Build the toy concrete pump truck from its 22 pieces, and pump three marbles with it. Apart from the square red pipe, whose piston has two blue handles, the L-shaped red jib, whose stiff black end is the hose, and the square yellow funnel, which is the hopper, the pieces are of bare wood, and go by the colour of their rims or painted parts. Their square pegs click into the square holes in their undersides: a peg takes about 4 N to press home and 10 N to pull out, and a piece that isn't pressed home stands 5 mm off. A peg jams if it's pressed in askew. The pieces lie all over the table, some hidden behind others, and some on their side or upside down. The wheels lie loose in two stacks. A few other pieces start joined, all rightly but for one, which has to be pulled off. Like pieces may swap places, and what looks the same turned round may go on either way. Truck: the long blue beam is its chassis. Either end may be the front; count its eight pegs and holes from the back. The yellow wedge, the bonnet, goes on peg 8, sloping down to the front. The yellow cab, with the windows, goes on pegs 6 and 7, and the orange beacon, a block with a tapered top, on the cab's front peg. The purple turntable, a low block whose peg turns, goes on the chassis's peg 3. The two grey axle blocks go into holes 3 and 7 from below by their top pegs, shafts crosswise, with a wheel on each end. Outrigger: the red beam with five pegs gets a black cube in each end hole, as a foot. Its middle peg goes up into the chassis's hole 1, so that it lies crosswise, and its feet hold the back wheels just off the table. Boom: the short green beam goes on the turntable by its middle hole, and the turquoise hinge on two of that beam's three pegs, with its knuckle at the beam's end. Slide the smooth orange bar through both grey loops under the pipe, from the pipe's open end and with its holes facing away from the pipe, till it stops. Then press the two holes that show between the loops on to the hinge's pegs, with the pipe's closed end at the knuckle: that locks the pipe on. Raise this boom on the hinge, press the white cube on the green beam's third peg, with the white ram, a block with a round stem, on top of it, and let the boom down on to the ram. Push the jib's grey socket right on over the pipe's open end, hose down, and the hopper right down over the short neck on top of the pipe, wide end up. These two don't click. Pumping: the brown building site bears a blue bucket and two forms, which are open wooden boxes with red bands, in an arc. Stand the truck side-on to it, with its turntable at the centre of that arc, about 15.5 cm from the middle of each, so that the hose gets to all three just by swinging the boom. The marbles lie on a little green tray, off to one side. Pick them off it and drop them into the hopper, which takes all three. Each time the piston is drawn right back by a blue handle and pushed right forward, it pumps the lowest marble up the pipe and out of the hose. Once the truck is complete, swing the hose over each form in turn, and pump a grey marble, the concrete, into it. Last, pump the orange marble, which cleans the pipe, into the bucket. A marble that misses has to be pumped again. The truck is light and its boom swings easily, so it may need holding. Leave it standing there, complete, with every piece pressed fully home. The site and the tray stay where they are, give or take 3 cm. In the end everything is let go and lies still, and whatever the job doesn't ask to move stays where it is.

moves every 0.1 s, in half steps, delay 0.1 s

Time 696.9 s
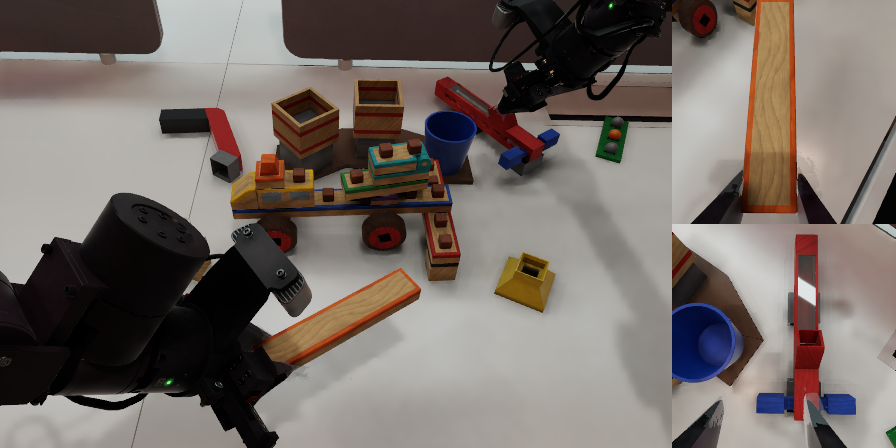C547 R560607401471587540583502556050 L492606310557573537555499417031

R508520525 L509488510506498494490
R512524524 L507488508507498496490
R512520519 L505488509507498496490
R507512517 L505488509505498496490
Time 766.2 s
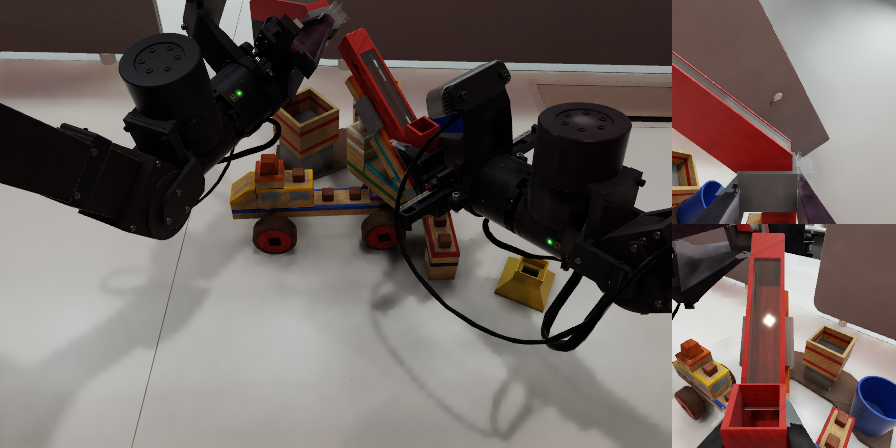C547 R520591363442522578580496560024 L500569384560483578535418455031

L511488509
L509488510
L509488510
L509490508
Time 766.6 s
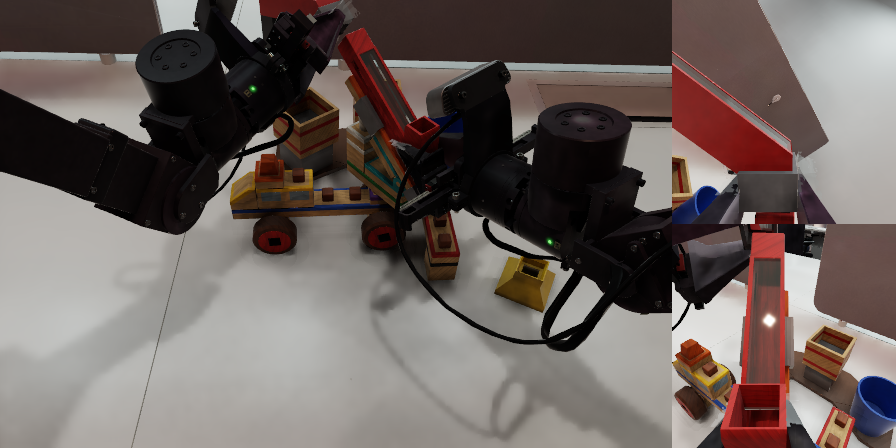C547 R520591363442522578580496560024 L503569385560482578535418455031

L504490505
L501490504
L499488503
L499488503
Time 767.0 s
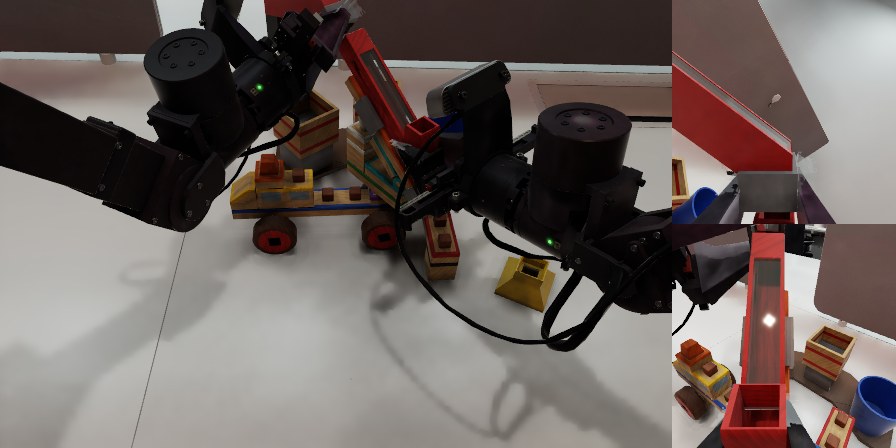C547 R520591363442522578580496560024 L503570385559482578535418455031

L499488503
L499490503
L498492501
L498494501
L500494500
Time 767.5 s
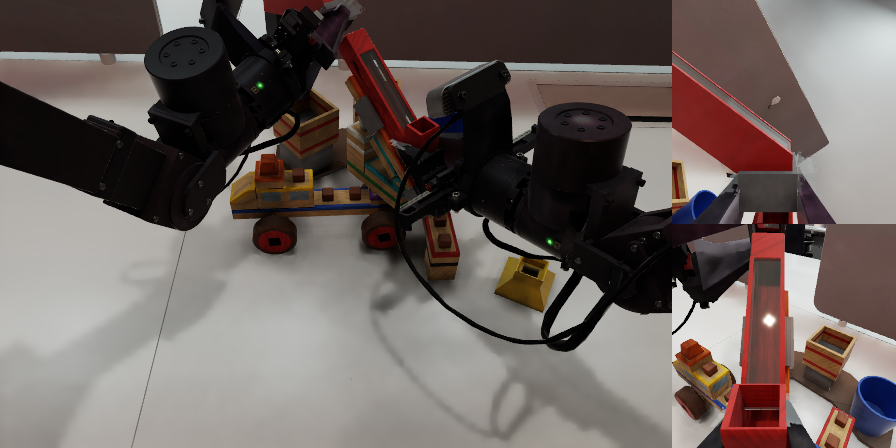C547 R520591363442522578580496560024 L503569386559482579535418455031

L500496500
hold
hold
hold
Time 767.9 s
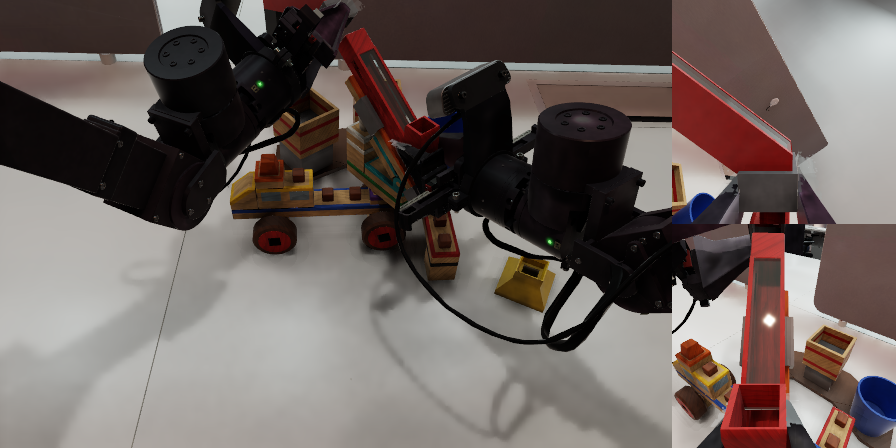C547 R520591363442522578580496560024 L503568386559481579535418454031

hold
L502500499
L503502497502502499490
L507504496503504497490
L508506493503504497490
L508508493
L508508491501504497490
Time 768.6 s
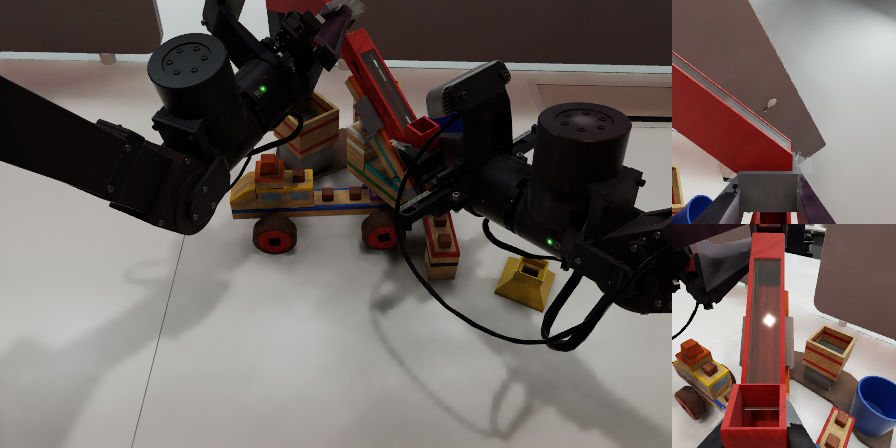C547 R520591363442522578580496560024 L504569385559478578534419452031

L508510491
L508510491
L506508492
L504508492
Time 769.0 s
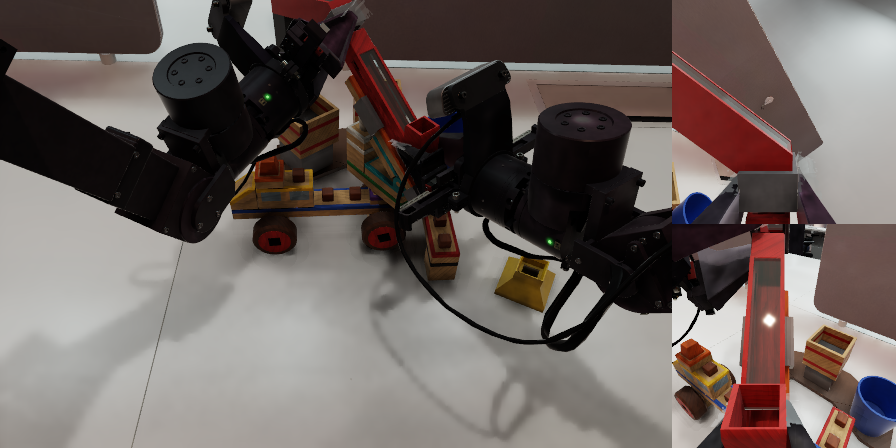C547 R520591363442522578580496560024 L505570384560477577533419451031

L504508492
L504510492
L504510492
L505510494
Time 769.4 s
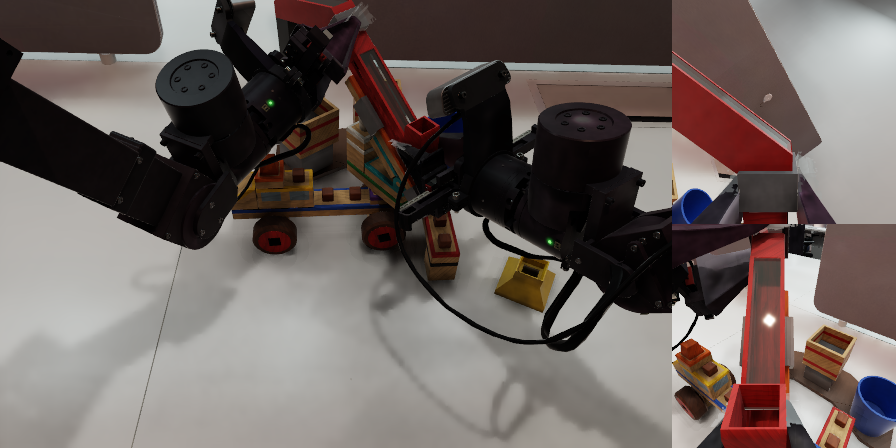C547 R520591363442522578580496560024 L506571383560477577532419451031

L505510494
L506510492
L508510491
L506508492
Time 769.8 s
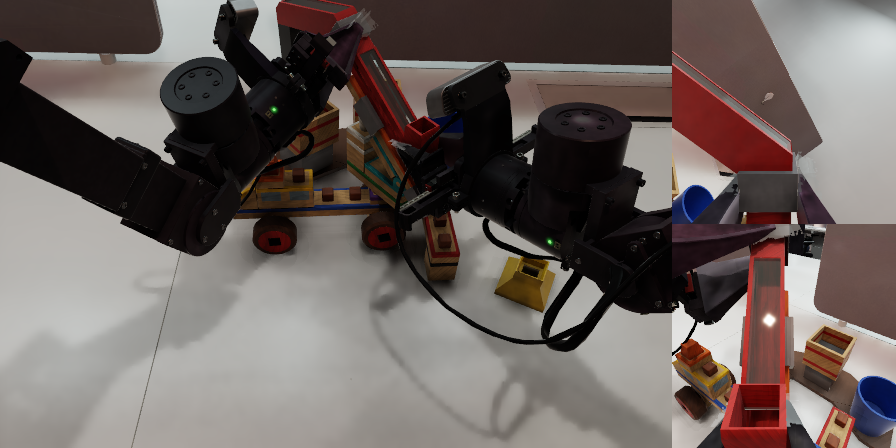C547 R520591363442522578580496560024 L507572382559477577532419451031

L506508492
L506508492
L505510490
L505510490
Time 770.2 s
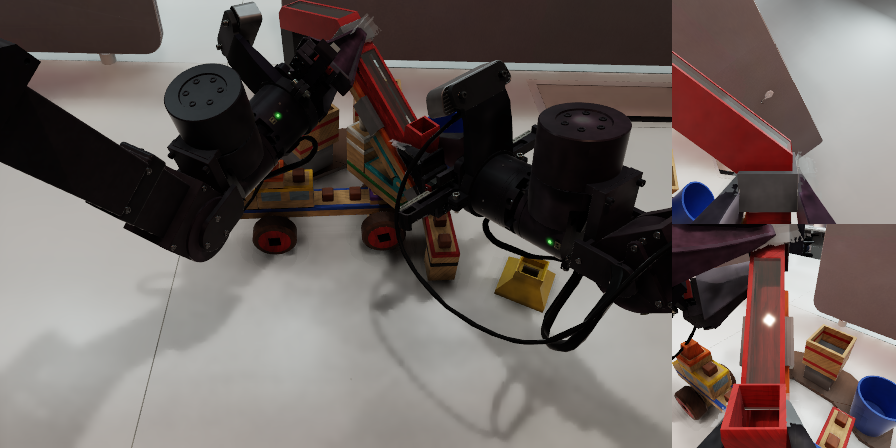C547 R520591363442522578580496560024 L508573381559477577532419451031

L505506494
L503504497
L501504497
L501504497
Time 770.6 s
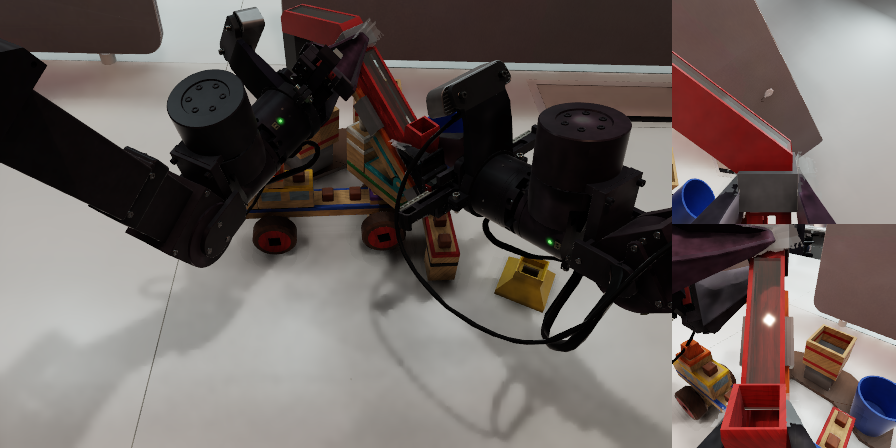C547 R519591363442522578580496560024 L508573381559477577532419451031

L501504497
L501504497
L501504497
L501502497
L501502497
L501504497
L502502499
L504502499
L504502499
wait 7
L503504497
L505506494
L505508494
L506510492
L508510491
L510512491
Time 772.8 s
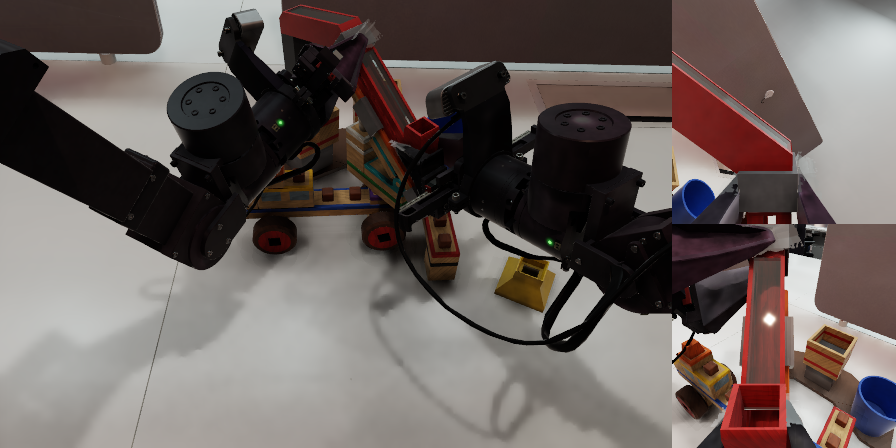C547 R519591363442523578580495560024 L508573381558477578533419451031

L510512491
L510512491
L510510493
L510510493
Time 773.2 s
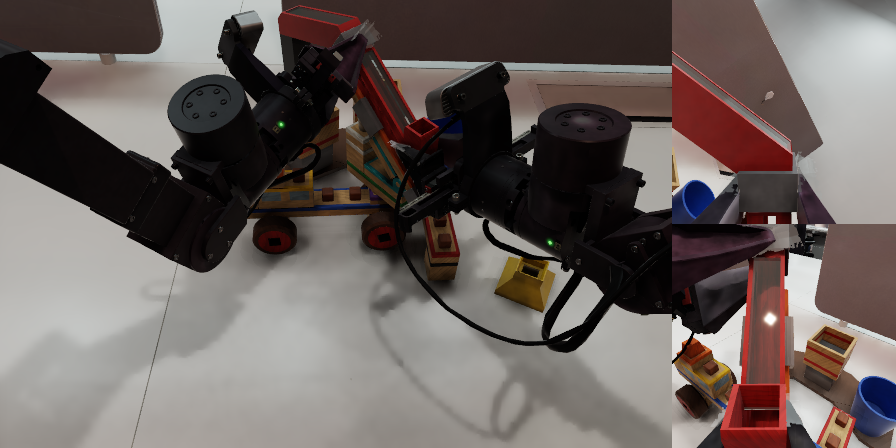C547 R519591363442523578579495561024 L508573380558476578533419451031

L510512493
L510510493
L510510493
L510510493497504503490
L510510493497506503490
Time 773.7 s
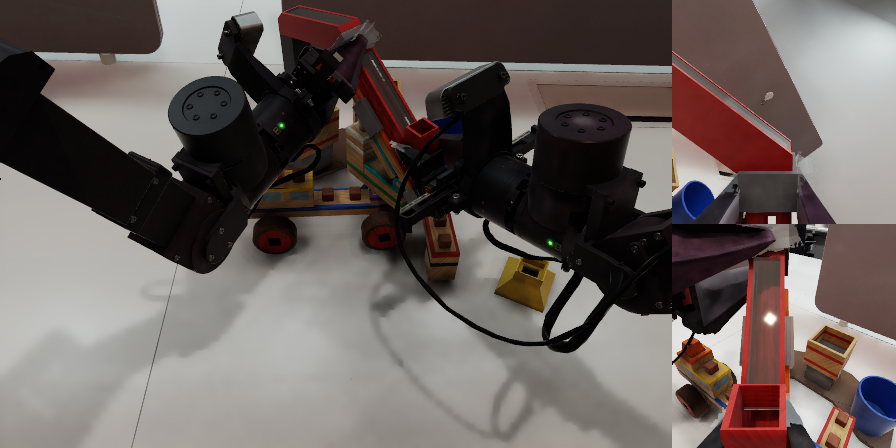C547 R519591363442523578579495561024 L508573380557476578532419451031

L510510493497506503490
L505506496498502501490
L502500499500500500490
L501500497500500500514
R499500503501500497490 L501502497500500500514
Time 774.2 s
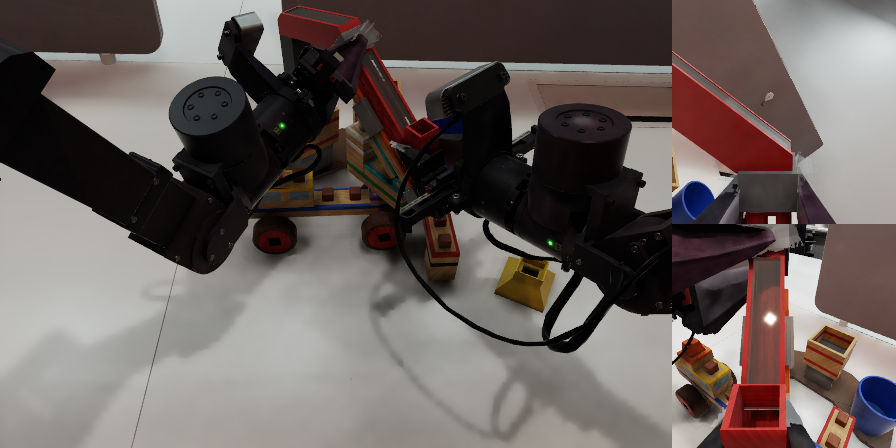C547 R519591363442523578580495560024 L508573380557476578533419451032

R499500503501500497515 L502500499500500500511
R499500503501500497515 L497504503
R498500501502500499512 L495506506
R496486501 L492504507
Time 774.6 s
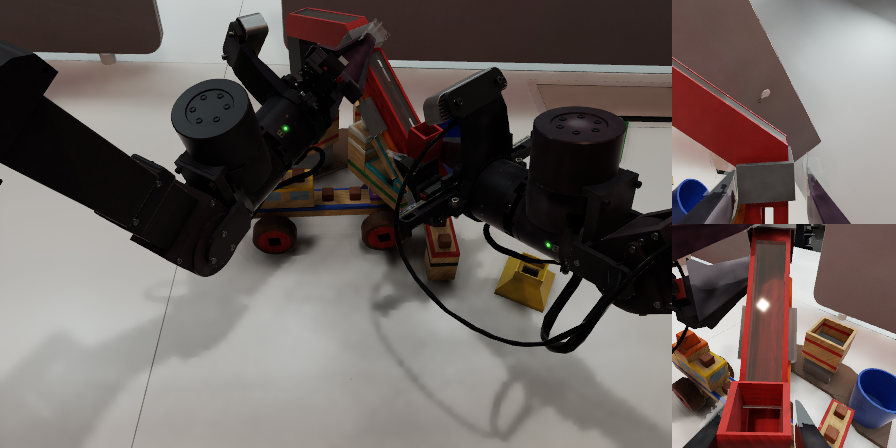C547 R520593363443526578580495560038 L509573379558475577532420450043

R496484501 L492504507
R496490501 L494502506
R498494501 L495502504
R498494501 L484500497
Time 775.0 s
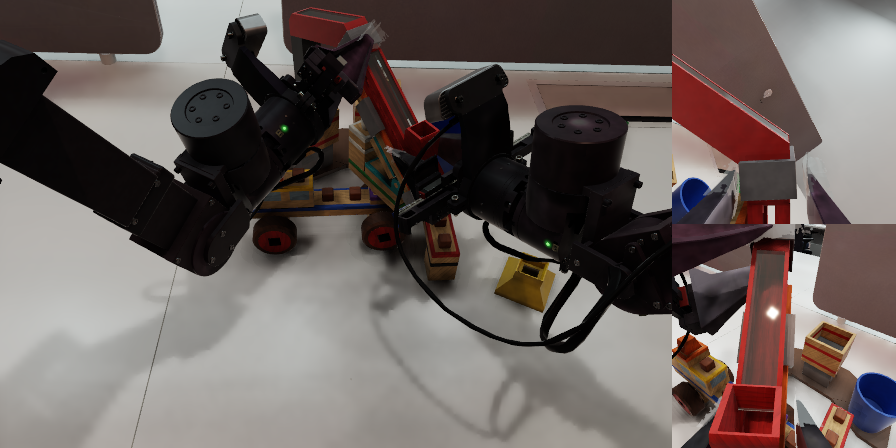C547 R520592363443523579580495560038 L509574380558476578532419451043

L474496491
R507496489 L461486477501498497500
R516492478 L452478467501498496500
R525492467 L464466453494496489500
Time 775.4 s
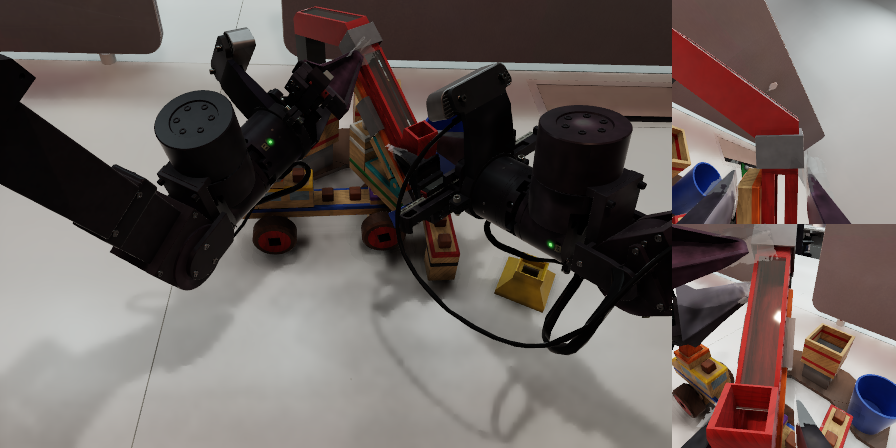C547 R521590361443522579580495560038 L504576375560480578533418454043

R530496461 L483462440489498485500
R523500467 L494468449489496485500
R530500468492496494500 L500474454484494484500
R543504463487492492500 L506474448478494484500
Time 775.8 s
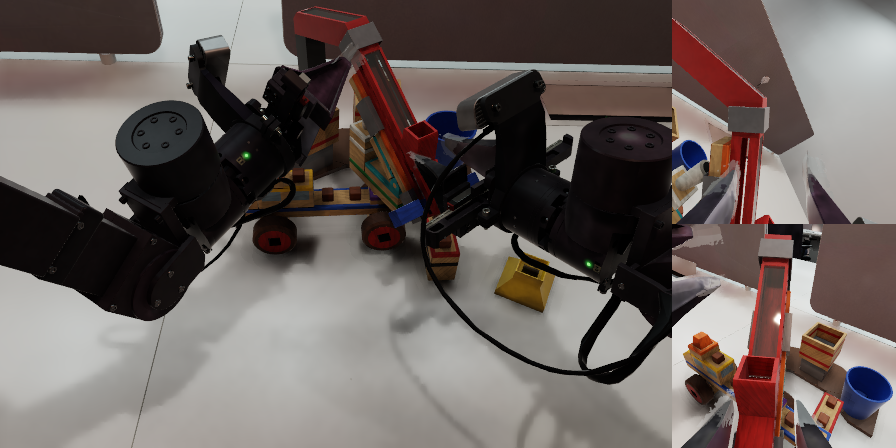C547 R526587355442522579580494560038 L503572363559483579526411462043

R539506464487492492500 L507472449481496485500
R540514468481486487500 L512480452480496483529
R547516470476482483500 L520488450476494483529
R540514475479484486500 L516486459481494485516
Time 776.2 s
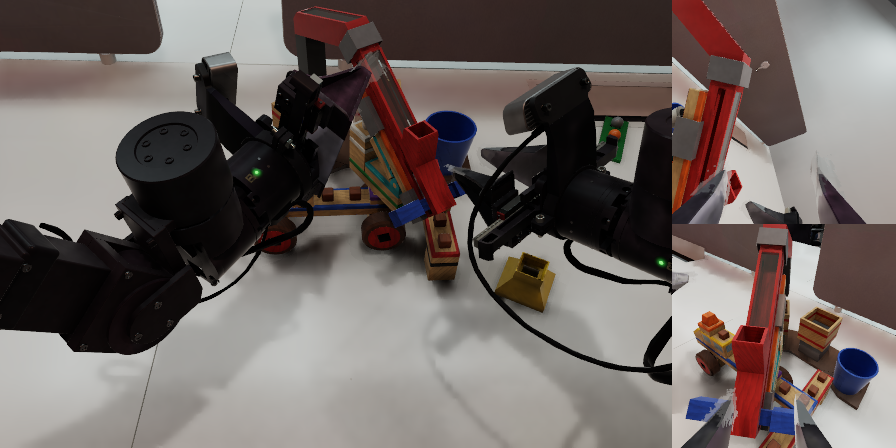C547 R535586350439533573576495565038 L509569351559490580517405475069

R536518474477482486511 L516488459481494485500
R540520475476480483511 L523488453477494482500
R533514479479482486506 L520486462480494483500
R531524480479482486500 L520484462480492483500
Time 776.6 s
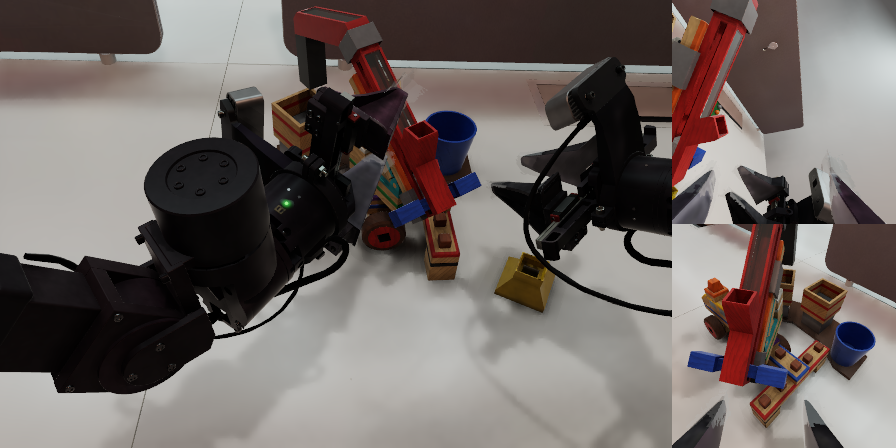C547 R543588347437546562569497573048 L515569340560498580510401489071

R538532482477482482500 L523484455477492480500
R532530481481484485500 L520484462482494483500
R532542483479482481500 L503484489490492488500
R539556490478480478500 L492484507498492492500
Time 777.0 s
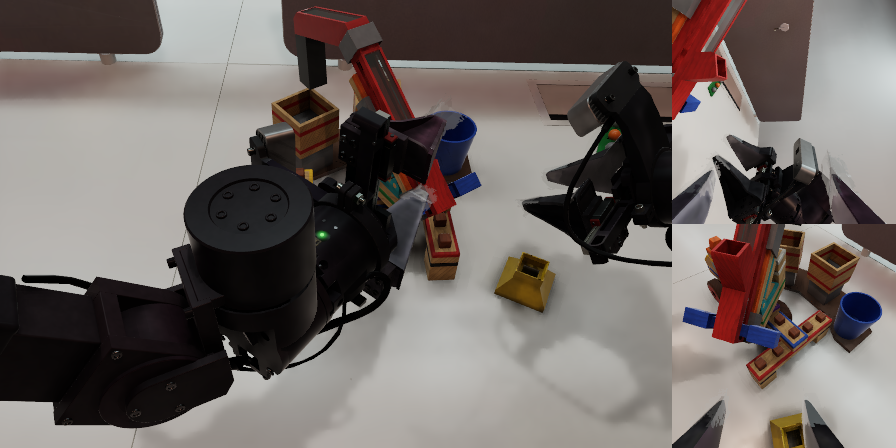C547 R550592346437559550562499579048 L520569332560504580504400502071

R528544489483486485500 L490482509502492493500
R524542488485486486500 L492482507503494495500
R525542494486486483500 L490482509503494495500
R527548493484488482500 L490482509503494495500
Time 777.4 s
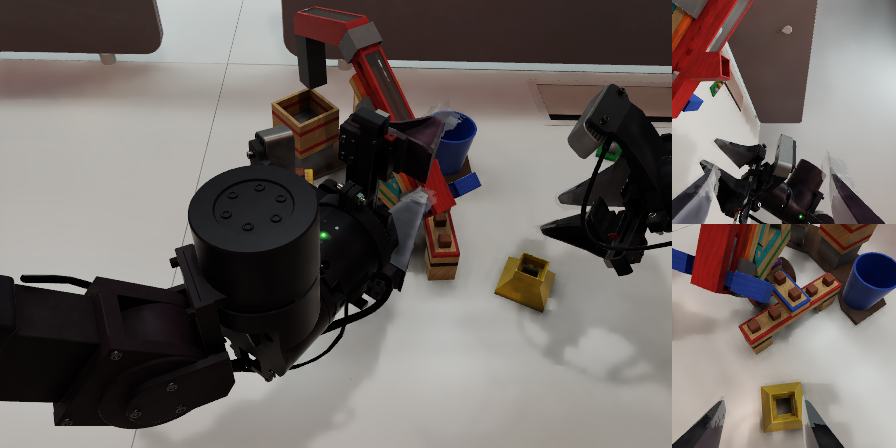C547 R556601346442571539555499584048 L520569333560503580503400502071

R518530492488492489500 L494486506503494495500
R515524493491494492500 L497490503
R515524493491494492500 L499494503
R517526493489494491500
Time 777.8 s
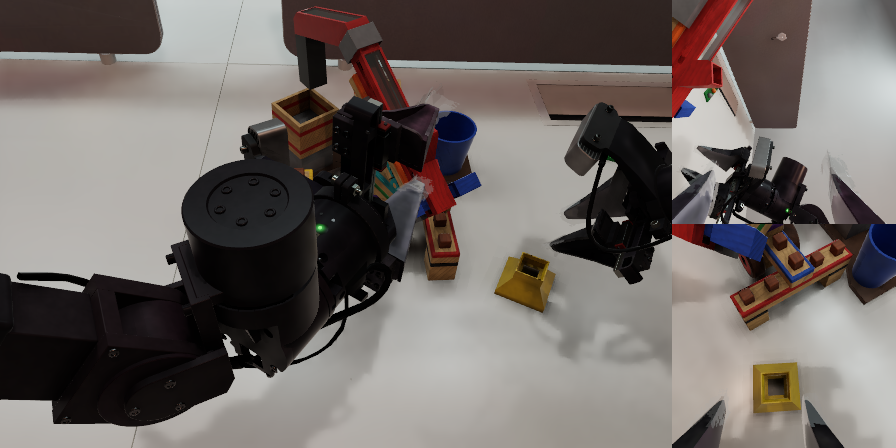C547 R559606346445577533551499586048 L519567334557501582501400501071

R514522491489494493500
R510520491492496494500
R510518491492496494500
R510516493492498494500
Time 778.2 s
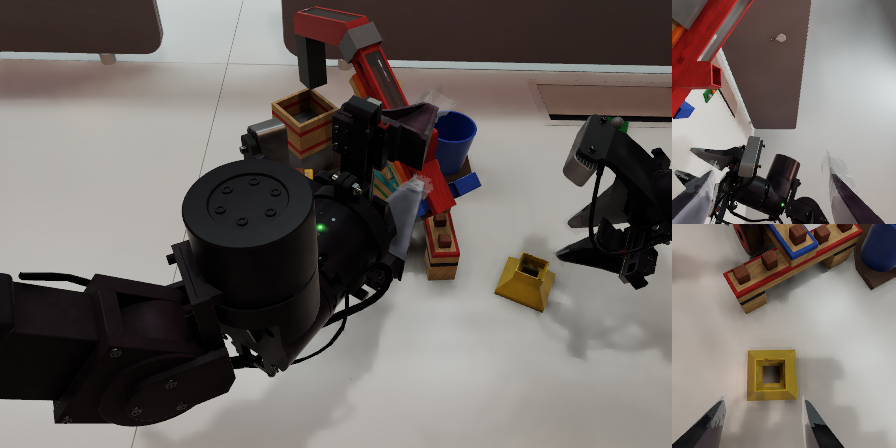C547 R562609346448580529548499588048 L519567334557501582501400501071

R510516493492498494500
R508514491492498496500
R505510490493498498500
R501506491494498500500
